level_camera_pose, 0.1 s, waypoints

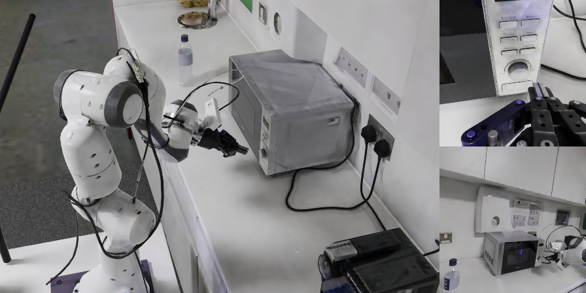R 80 1080 1416, 87 47 11, 12 1 -99, 0. Camera 1201, 0 60 80, 100 0 0
R520770604587547511512501401000

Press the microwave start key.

R524769604585551512514500401000
